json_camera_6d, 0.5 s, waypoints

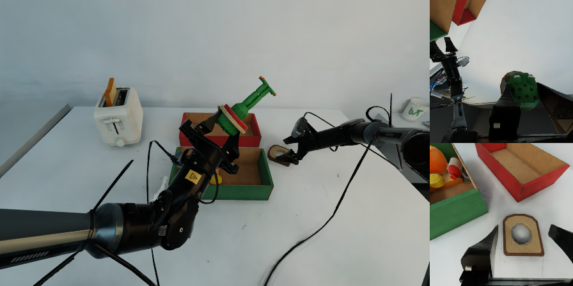R 259 24 677, -62 26 74, 50 -59 63, 99. L 23 -40 389, 44 -73 52, -68 -65 -34, 52. Camera 512, 2 -73 -68
{"right": {"position": [0.259, 0.024, 0.677], "rotation": [-0.598, -0.766, -0.236, 0.504, -0.588, 0.633], "gripper": 0.099}, "left": {"position": [0.023, -0.040, 0.389], "rotation": [-0.583, 0.206, 0.786, -0.683, -0.648, -0.337], "gripper": 0.052}}

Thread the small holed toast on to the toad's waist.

{"right": {"position": [0.258, 0.041, 0.694], "rotation": [-0.592, -0.769, -0.239, 0.505, -0.586, 0.634], "gripper": 0.100}, "left": {"position": [0.022, -0.040, 0.389], "rotation": [-0.582, 0.206, 0.786, -0.684, -0.647, -0.337], "gripper": 0.012}}
